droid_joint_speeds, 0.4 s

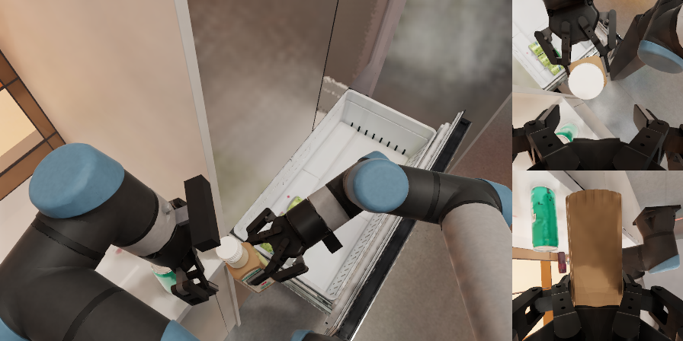R joints -216 -107 132 -57 -47 30, 285 -84 485, -10 92 -39, -99 -7 10, 48. L joints -233 -112 117 -108 -106 46, 286 -15 576, -9 -33 -94, -98 18 3, 84. Camera 70 -8 1152, 50 -21 -84, -39 -92 0

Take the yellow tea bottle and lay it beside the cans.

[0.00, -0.01, 0.00, 0.01, 0.00, 0.00, 0.71, 0.00, 0.00, 0.00, -0.01, 0.00, 0.00, 0.01]
